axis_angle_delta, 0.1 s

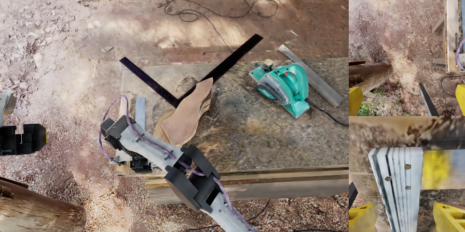R 305 87 24, 0 -23 -97, 100 1 0, 57. L 277 367 318, 46 2 -89, 3 -100 0, 94. Camera 45 5 814, 48 -2 -88, -4 -100 0

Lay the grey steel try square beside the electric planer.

right position: -0.5 0.1 -1.3; rotation: 0.03 1.00 0.06 0.9; gripper: 5.7
left position: 0.0 0.0 0.0; rotation: -0.93 0.00 -0.37 0.1
